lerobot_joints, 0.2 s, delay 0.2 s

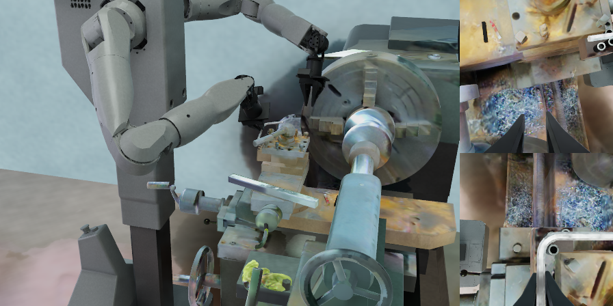R joints -37 -46 58 123 -7 -51 47, 433 5 1166, 16 56 -82, 98 1 20, 8. L joints 83 54 -92 -100 27 27 62, 575 125 1227, -1 -43 -90, -98 18 -7, 19. Torso joints -75. Base. Camera 827 -1748 1896, -25 87 -42, 96 28 0
{"right_j1.pos": -37.2, "right_j2.pos": -46.1, "right_j3.pos": 58.1, "right_j4.pos": 123.3, "right_j5.pos": -6.9, "right_j6.pos": -51.1, "right_j7.pos": 47.5, "right_grip.pos": 9, "left_j1.pos": 83.1, "left_j2.pos": 53.6, "left_j3.pos": -92.4, "left_j4.pos": -100.3, "left_j5.pos": 27.3, "left_j6.pos": 27.4, "left_j7.pos": 61.8, "left_grip.pos": 22, "t1.pos": -74.9, "forward.pos": 0.0, "left.pos": 0.0, "turn_left.pos": 0.0}

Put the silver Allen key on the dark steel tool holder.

{"right_j1.pos": -37.1, "right_j2.pos": -45.2, "right_j3.pos": 59.0, "right_j4.pos": 120.9, "right_j5.pos": -5.8, "right_j6.pos": -49.1, "right_j7.pos": 47.4, "right_grip.pos": 0, "left_j1.pos": 83.1, "left_j2.pos": 53.6, "left_j3.pos": -92.4, "left_j4.pos": -100.3, "left_j5.pos": 27.3, "left_j6.pos": 27.4, "left_j7.pos": 61.8, "left_grip.pos": 23, "t1.pos": -74.9, "forward.pos": 0.0, "left.pos": 0.0, "turn_left.pos": 0.0}
